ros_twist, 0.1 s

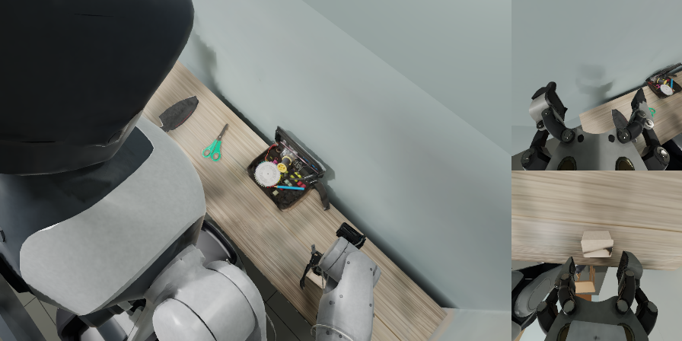R 231 -358 80, 0 0 -100, 13 -99 0, 79. L 353 448 356, 90 -37 -25, -38 -92 -1, 121. Camera 66 -265 994, 24 25 -94, 72 -69 0

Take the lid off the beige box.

right_twist: {linear: {x: 0.001, y: -0.007, z: -0.026}, angular: {x: -0.04, y: 0.00, z: 0.02}}
right_gripper: {position: 0.078}
left_twist: {linear: {x: 0.000, y: 0.000, z: 0.000}, angular: {x: 0.00, y: 0.00, z: 0.00}}
left_gripper: {position: 0.121}
